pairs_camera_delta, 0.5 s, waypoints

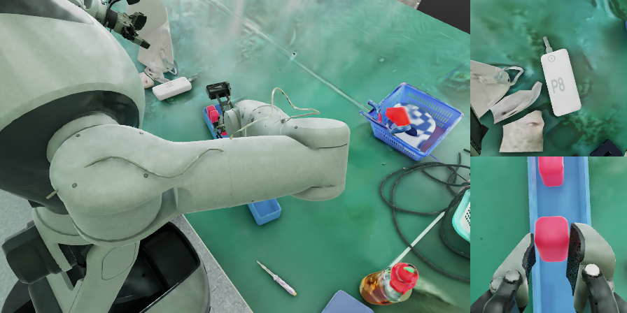R -37 -113 983, -28 -11 95, 93 -28 24, 27. L -300 -418 1030, 78 17 61, 26 79 -56, 121. Camera 847, 0 -58 -82

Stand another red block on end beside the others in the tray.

R: position x=-9 y=-7 z=+23 rotation rx=+13.3 ry=-5.6 rz=-12.0 grip=-2
